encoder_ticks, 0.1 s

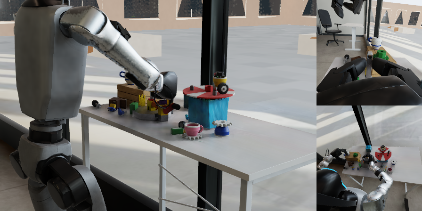R joints -47 -25 62 23 55 2 -38, 367 31 123, 19 98 1, 98 -19 7, 8, tips -24 73 122, -22 87 115, -53 38 50. L joints -31 72 -24 -4 -11 3 -13, 327 167 209, -6 -60 -80, 85 -45 27, 36, tips 22 60 122, 25 102 125, 50 39 48. Camera -589 -1060 372, 65 72 -22, 74 -67 1
1508,1767,2757,2305,2672,2068,1616,8,-24,73,122,-22,87,115,-53,38,50,1700,2871,1777,1999,1928,2087,1897,36,22,60,122,25,102,125,50,39,48

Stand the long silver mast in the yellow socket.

1509,1765,2759,2305,2673,2070,1614,0,-24,73,122,-22,87,115,-53,38,50,1700,2871,1777,1999,1928,2087,1897,43,22,60,122,25,101,125,50,39,48
